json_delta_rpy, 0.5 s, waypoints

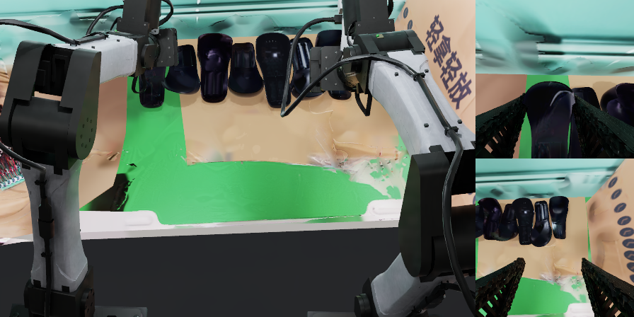R 386 -181 154, 55 3 -83, 3 -100 -1, 83. L 529 162 44, 68 3 -73, 7 -100 2, 66. Camera -237 -23 931, 51 1 -86, 3 -100 0

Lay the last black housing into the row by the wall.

{"right": {"position": {"x": 0.5, "y": -0.7, "z": -1.7}, "rotation": {"roll": 0.0, "pitch": 0.3, "yaw": 0.0}, "grip": 0.89}, "left": {"position": {"x": -4.1, "y": -1.8, "z": -5.0}, "rotation": {"roll": -0.1, "pitch": 0.7, "yaw": -0.1}, "grip": 0.51}}
